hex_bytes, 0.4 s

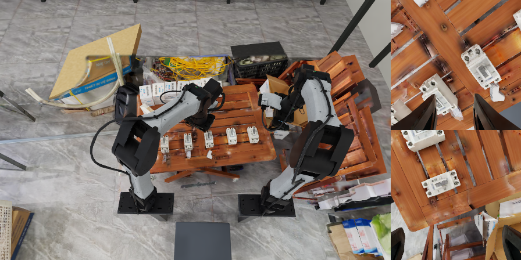R 298 738 439, -27 96 8, 23 -2 97, 97. L 16 775 421, 4 99 13, 88 3 -48, 37. Camera 883, 0 89 46, 100 0 0

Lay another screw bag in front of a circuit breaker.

6EF89E5F16C891CAE90009105A484376E806BA89C7
